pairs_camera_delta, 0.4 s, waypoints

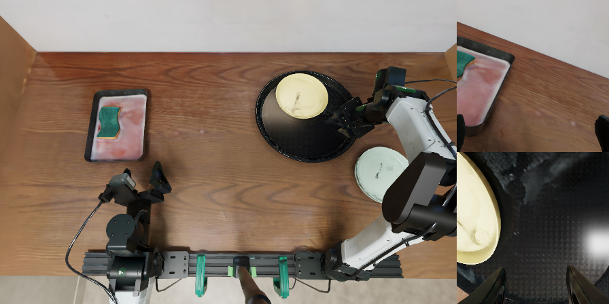R 343 -91 772, -21 6 98, 49 87 5, 43. L -227 46 653, -9 -88 47, 94 -23 -26, 92. Camera 789, 0 -34 -94

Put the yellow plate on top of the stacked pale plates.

R: position x=-23 y=-33 z=+18 rotation rx=+0.5 ry=+2.0 rz=+2.5 grip=+1 | L: position x=+0 y=+0 z=+0 rotation rx=+0.0 ry=+0.0 rz=+0.0
